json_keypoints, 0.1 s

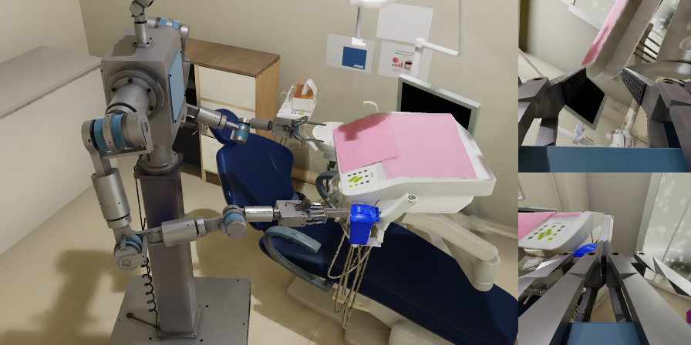R 620 -219 1144, 97 21 -12, 21 -98 -1, 0. L 588 354 1101, 92 -38 9, -10 -45 -88, 60. Base. Camera 406 -1508 2172, -3 82 -56, 100 4 0
{"right": {"points": [503.2, -244.3, 1158.1, 617.6, -209.3, 1143.8, 621.8, -228.9, 1143.7]}, "left": {"points": [477.1, 398.8, 1090.7, 583.7, 335.5, 1065.4, 591.9, 372.0, 1136.6]}, "base": [0.0, 0.0, 0.000]}

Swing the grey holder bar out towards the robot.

{"right": {"points": [493.5, -253.4, 1115.2, 607.7, -217.1, 1104.3, 612.2, -236.6, 1104.3]}, "left": {"points": [465.2, 368.6, 1076.3, 576.3, 311.2, 1055.4, 585.0, 363.8, 1117.5]}, "base": [0.0, -0.1, -0.002]}
